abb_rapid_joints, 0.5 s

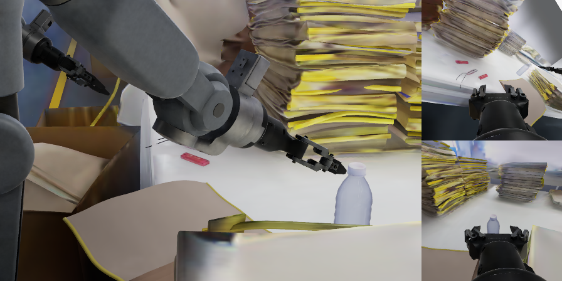R joints -56 -7 -25 115 84 12 13, 466 -405 218, 85 13 -52, 15 -99 -2, 88. L joints 130 -45 -57 -116 -63 18 33, 306 258 176, 63 -64 -44, -39 -75 54, 57. Camera -80 -1118 603, 41 83 -37, 90 -44 0
T_ROB_R: MoveAbsJ [-55.6,-6.6,-25.5,115.4,83.7,12.1,13.0], vmax, fine, tool0;
T_ROB_R: g_MoveTo 88.4;
T_ROB_L: MoveAbsJ [129.6,-44.8,-57.1,-116.0,-63.0,18.0,33.5], vmax, fine, tool0;
T_ROB_L: g_MoveTo 56.6;

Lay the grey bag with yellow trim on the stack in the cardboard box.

T_ROB_R: MoveAbsJ [-60.7,-13.3,-26.0,114.7,83.7,20.1,6.0], vmax, fine, tool0;
T_ROB_R: g_MoveTo 89.6;
T_ROB_L: MoveAbsJ [117.0,-43.5,-32.7,-97.6,-66.3,18.4,53.7], vmax, fine, tool0;
T_ROB_L: g_MoveTo 55.3;
